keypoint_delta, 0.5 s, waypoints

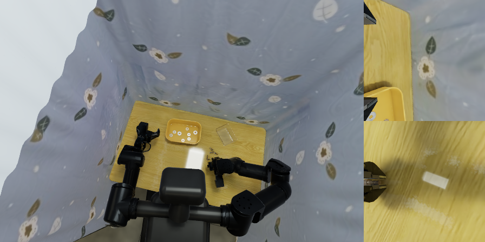R 225 1404 187, -3 98 18, -99 0 -15, 10. L -182 1259 409, 22 58 79, 97 -1 -26, 107. Camera 1420, 1 94 34, 100 -2 0

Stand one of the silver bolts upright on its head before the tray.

R500486500490500498509500501
